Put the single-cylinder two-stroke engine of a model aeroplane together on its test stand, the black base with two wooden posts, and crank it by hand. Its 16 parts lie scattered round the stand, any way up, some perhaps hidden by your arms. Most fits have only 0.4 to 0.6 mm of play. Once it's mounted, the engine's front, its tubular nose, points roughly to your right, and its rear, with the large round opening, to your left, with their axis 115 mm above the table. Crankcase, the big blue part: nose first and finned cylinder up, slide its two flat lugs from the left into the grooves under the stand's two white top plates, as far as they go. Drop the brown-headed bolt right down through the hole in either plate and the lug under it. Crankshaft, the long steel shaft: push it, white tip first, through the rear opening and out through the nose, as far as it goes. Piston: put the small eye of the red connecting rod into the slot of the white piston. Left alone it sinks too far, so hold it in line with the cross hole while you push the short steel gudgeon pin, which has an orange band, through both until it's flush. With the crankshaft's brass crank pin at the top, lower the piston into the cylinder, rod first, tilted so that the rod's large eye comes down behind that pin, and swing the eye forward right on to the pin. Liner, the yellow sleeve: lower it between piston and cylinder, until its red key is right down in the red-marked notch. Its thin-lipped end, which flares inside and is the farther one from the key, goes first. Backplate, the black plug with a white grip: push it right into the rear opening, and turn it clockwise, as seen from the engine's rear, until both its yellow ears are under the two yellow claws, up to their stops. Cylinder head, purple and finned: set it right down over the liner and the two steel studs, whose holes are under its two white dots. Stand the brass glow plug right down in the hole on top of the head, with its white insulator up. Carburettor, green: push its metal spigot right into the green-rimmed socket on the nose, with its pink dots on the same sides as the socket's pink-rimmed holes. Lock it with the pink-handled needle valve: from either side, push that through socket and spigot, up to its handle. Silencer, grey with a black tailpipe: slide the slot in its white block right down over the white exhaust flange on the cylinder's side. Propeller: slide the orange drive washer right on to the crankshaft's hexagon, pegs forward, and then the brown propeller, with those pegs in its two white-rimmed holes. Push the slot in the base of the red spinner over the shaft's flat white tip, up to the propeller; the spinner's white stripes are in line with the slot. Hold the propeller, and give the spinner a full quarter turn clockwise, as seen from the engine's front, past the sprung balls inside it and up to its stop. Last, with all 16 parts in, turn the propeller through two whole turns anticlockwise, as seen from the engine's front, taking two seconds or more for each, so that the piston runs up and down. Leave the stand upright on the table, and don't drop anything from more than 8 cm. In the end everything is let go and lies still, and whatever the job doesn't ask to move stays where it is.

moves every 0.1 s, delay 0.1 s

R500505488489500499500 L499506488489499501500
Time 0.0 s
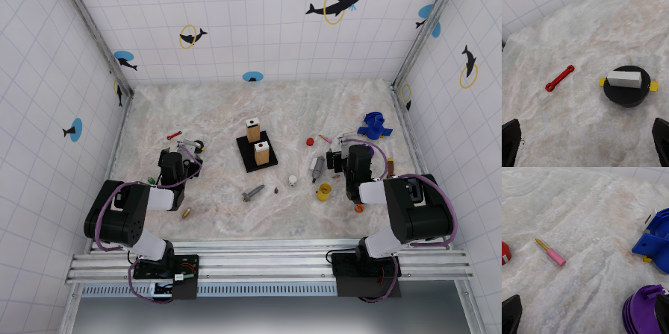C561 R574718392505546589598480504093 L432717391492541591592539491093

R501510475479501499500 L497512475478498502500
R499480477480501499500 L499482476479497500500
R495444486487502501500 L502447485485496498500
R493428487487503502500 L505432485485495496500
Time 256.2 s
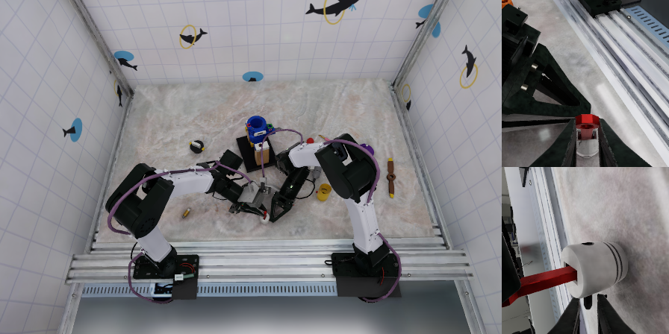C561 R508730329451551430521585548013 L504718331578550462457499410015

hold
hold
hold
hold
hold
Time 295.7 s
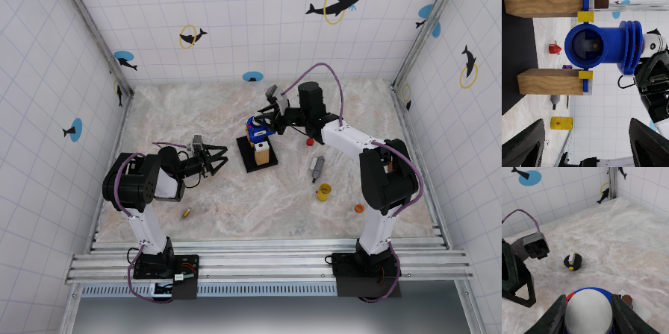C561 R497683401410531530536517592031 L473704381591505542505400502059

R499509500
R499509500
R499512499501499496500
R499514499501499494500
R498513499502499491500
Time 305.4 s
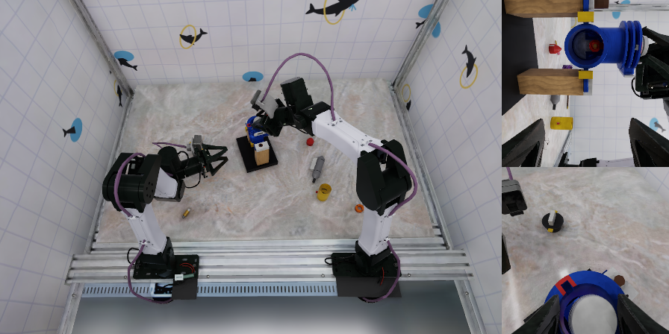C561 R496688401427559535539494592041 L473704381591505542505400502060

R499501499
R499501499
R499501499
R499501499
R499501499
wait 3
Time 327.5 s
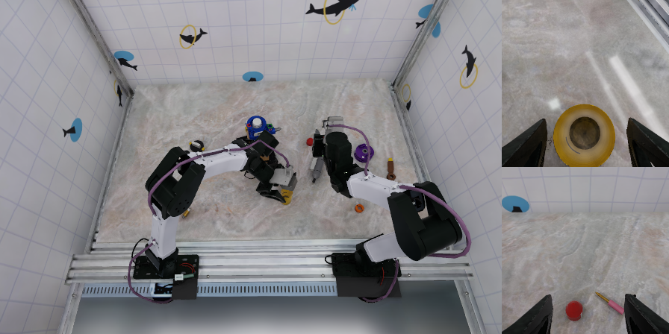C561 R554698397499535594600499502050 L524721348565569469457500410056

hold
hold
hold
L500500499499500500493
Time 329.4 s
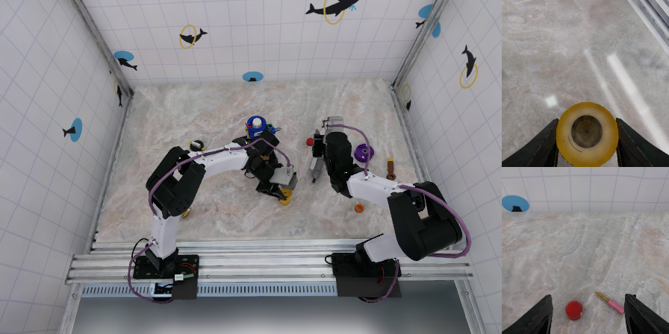C561 R554698397499535594600499502050 L523720348563571468457497410039

L490440530499488503490
L484432540499484503490
L477425542500481504490
L473422539500480504490
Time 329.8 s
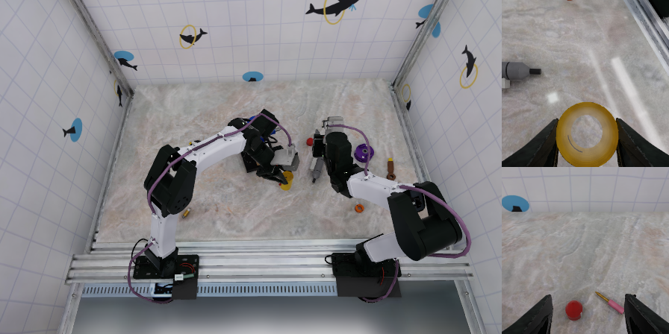C561 R554698397499535594600499502050 L523704358565571473466496406039

R486492498504495501500 L468423535500479503490
R471485495508490501500 L465425534501478502490
R451479486511483502500 L462433542502474501490
R438475478514478503500 L461441551503471500490
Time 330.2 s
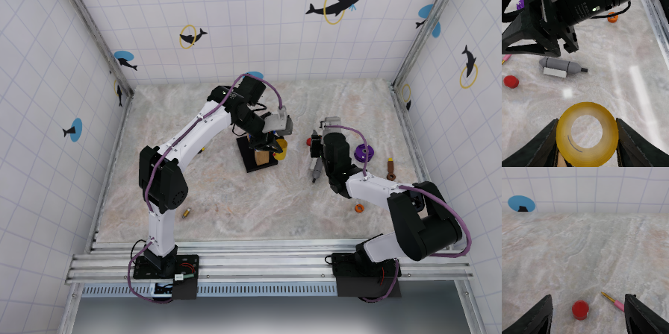C561 R549697396494533594600499506050 L517680372570571489485500401039

R433475467515475504500 L461458558502470499490
R433475458516473504500 L463472564501470499490
R439475454516474505500 L469484556502475499490
R446473453515475505500 L476486548504479498490
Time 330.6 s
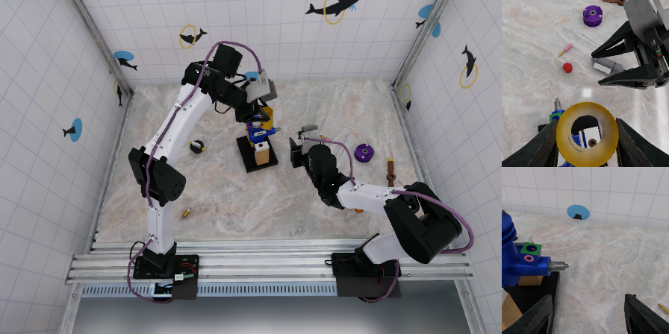C561 R528694387471524592595499530050 L507665390572569511512504401039

R461476460513480505500 L484493529504486498490
R472480467510484505500 L490496520506490498490
R486485479508490504500 L493505513505494499490
R493488486506494503500 L491509507503495500490
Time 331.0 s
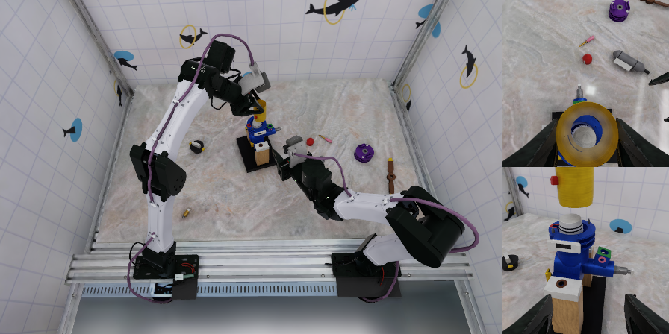C561 R515691376453516587588499548050 L503670398569571517524500403039

R498490490505496503500 L491492506507496498490
R499491491504496503500 L490489503506496499490
R500492492504497503500 L491488504505496499490
R500492492504497502500 L491489504505496499490
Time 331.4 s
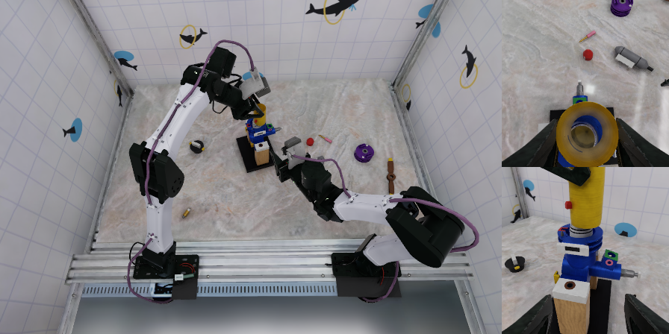C561 R514690375452514586587498549050 L503673398569570517524500403039

R500492493503497502500 L491488504504496499490
R499493495503497502500 L491489504504496500490
R499497497 L492489504504496500490
R499501499 L494489502504497500490
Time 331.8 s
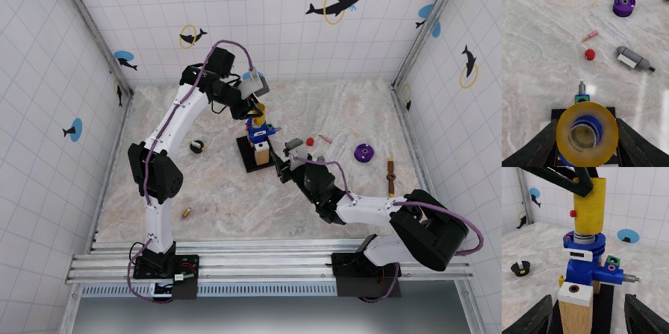C561 R514687373449510585586499551050 L502673399569570519526500403039

R500502500 L497489501504498499490
R500503501 L500489501504500498490
R500503501 L501490502503500498490
R501503501 L502493502
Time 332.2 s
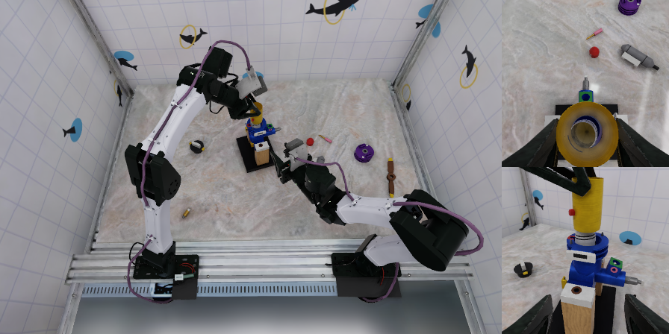C561 R514687373448509585585499552050 L501672399568570522528502404039

R500503501 L502495501
R500503501 L502496501
R500503501 L501496501
R500503501 L501496500
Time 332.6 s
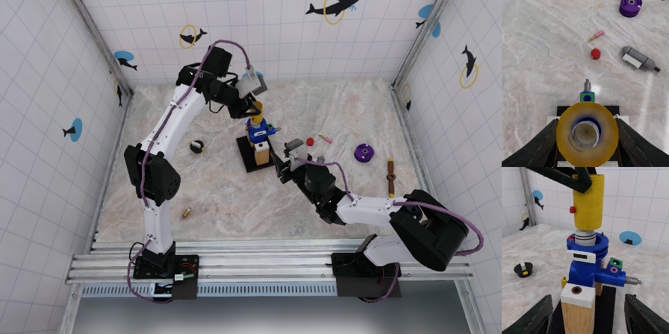C561 R514687373448509585585499552050 L501671399568570522529503404039

R500503501 L501497500
R500503501 L501497500
R500503501 L501497500
R500502501 L501497500
L501497500
L501498500
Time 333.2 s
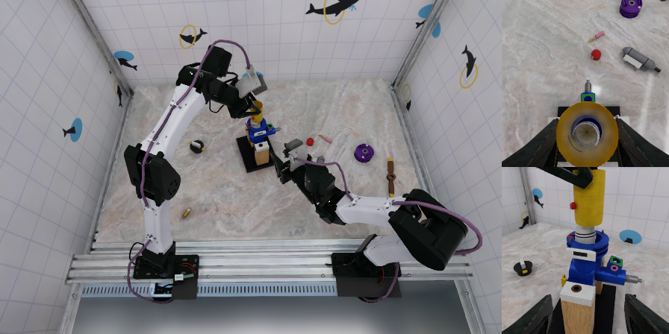C561 R514688373448510585585499552050 L501671399568570523529503404039

hold
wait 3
L502504500
L503506501500500501490
L503508501
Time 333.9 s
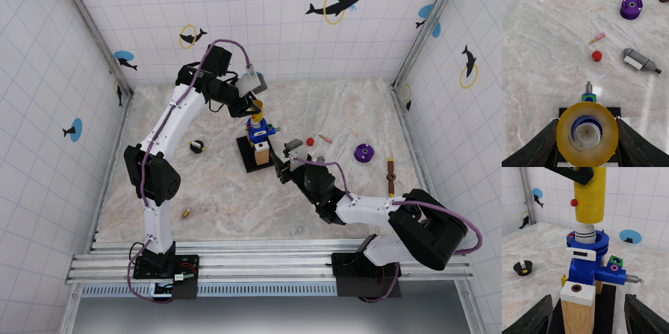C561 R514688373448510585585499552050 L501670399568569523529504404039

L503510500
L503512499
L502515498
L502515497
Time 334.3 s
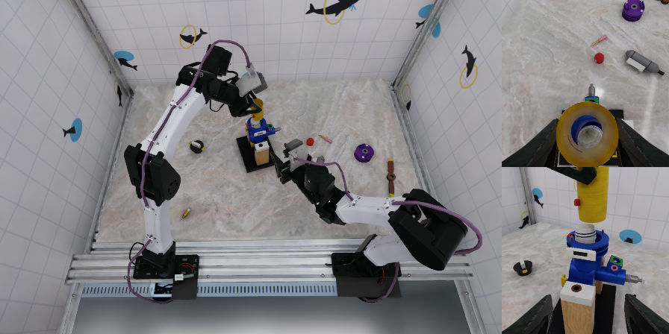C561 R514688373448510585585499552050 L501670400569568524529505404039

L501513497
L501512496
L500511496
L500511496
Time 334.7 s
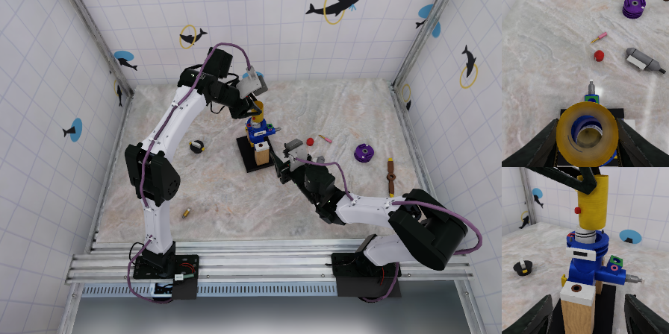C561 R514688373448510585585499552050 L501673400569569524529504404039

L499512496
L499513496
L498515496497499502490
L498515496497499502490
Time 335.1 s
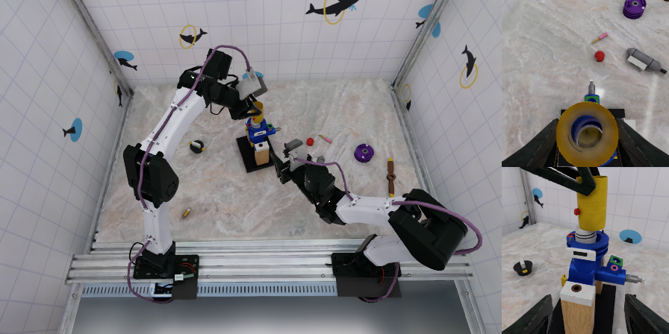C561 R514688373448510585585499552050 L501673400569568525529506404039

L498515496497500502490
L498514496496500503490
L498514496496500503490
L498515496496500503490
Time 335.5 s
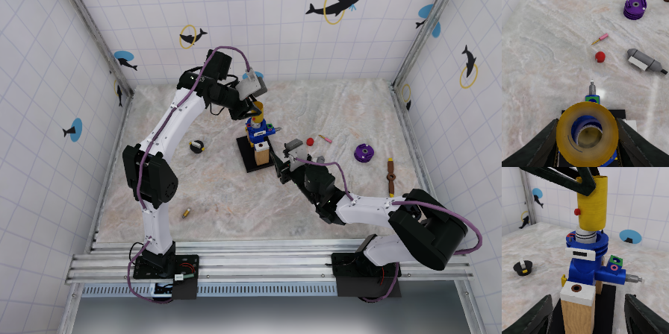C561 R514688373448510585585499552050 L501673400569568525529506404039

L499514496496500503490
L498514496496500503490
L498514496496500503490
L498514496496500503490
L500500500500500500490
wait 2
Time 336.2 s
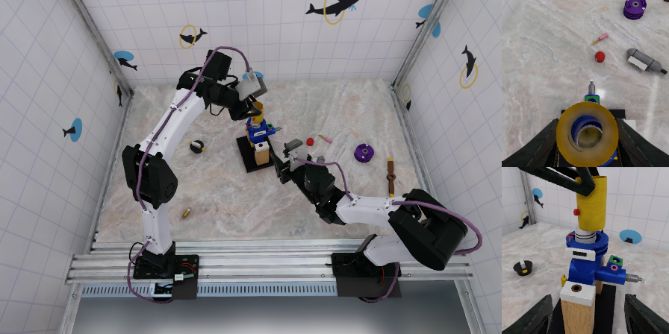C561 R514688373448510585585499552050 L501673400569568525529506404039

hold
L500497499497500501490
L500494498495500502490
L500494498495500502490
L502496501497500501490
L502501501
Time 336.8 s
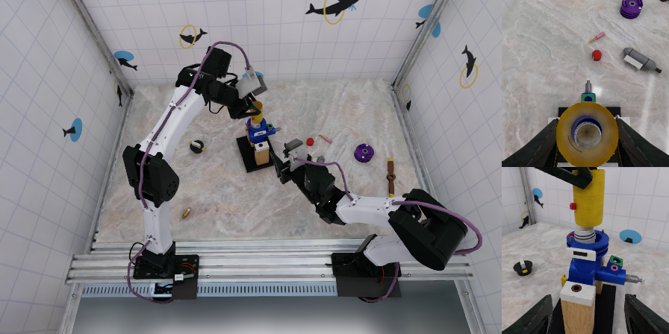C561 R514688373448510585585499552050 L501671399568569523529503404039

L503501503
L503499506
L504498506
L503498505
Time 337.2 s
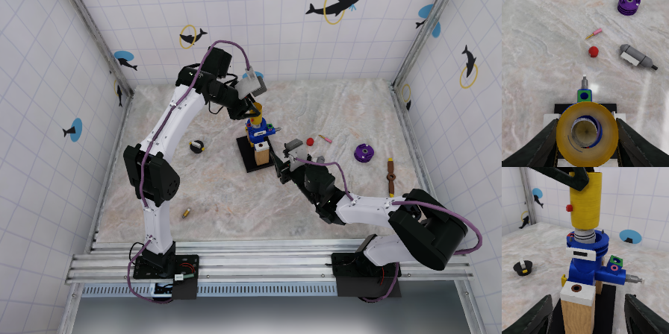C561 R514688373448510585585499552050 L501671398568570522529502404039

L502499503
L502498502
L501498501
hold
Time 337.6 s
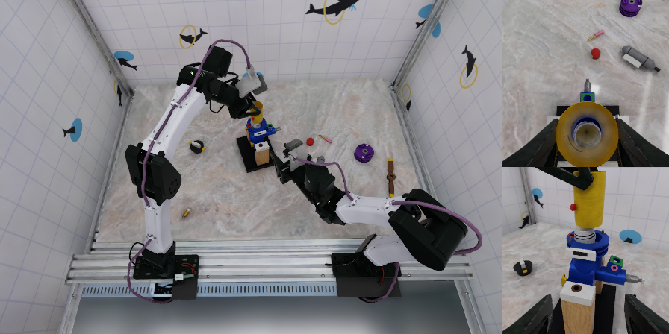C561 R514688373448510585585499552050 L501671399568570522529502404039

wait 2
L501502501
L502504501501500500490
L502506501
L501508502
L500509502
L500507502
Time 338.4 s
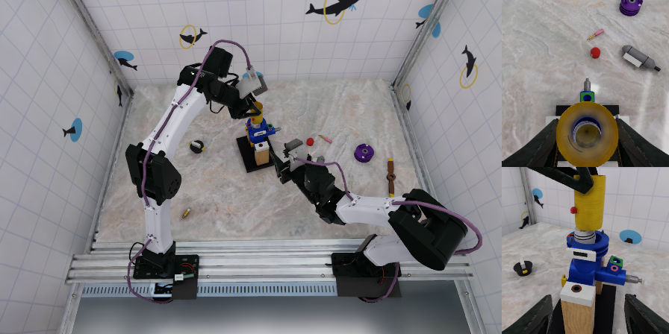C561 R514688373448510585585499552050 L501673399568570521529501404039

L500506502
L497508499
L500500500500500500490
hold
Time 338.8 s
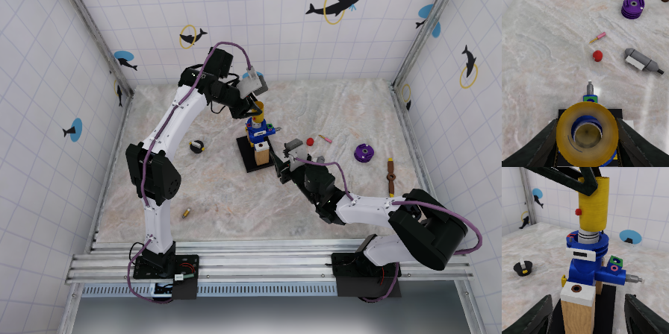C561 R514688373448510585585499552050 L502673401569569523529503404039

hold
hold
hold
hold
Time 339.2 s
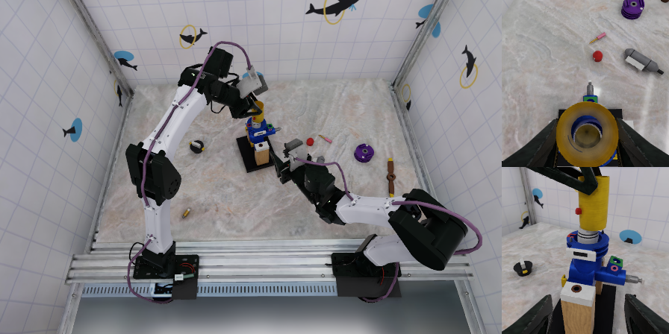C561 R514688373448510585585499552050 L502673401569569523529503404039

hold
hold
L497500499
L495500497499501501490
L495498498
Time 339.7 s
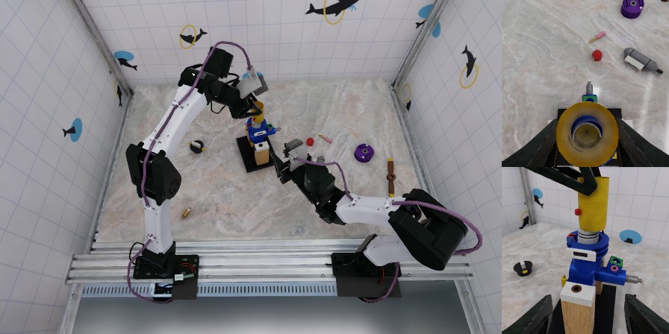C561 R514688373448510585585499552050 L502673400569569522529502404039

L495495497500501502490
L496496499
L496499499
L497502500
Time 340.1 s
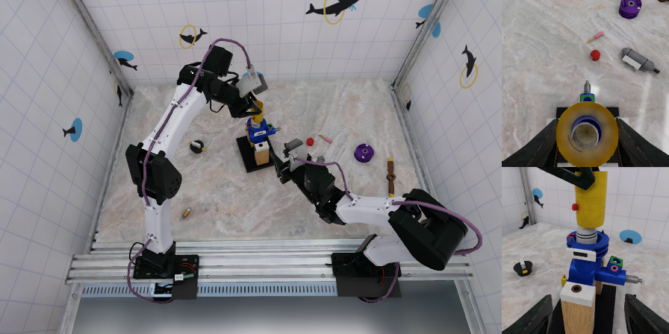C561 R514688373448510585585499552050 L501671399568570522529502404039

L497502501
L497502501
L497501501
L497501501
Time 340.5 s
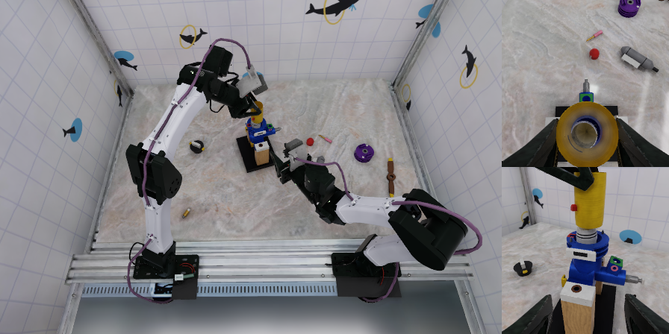C561 R514688373448510585585499552050 L501671399568570521528501404039

L498501501
L498501501
L498501501
hold
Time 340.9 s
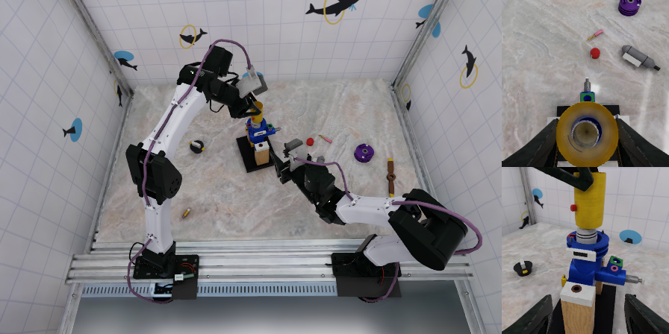C561 R514688373448510585585499552050 L501671399568570521528503404039

hold
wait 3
L500503500498500499490
L500504501497501498490
L500506501497501498490
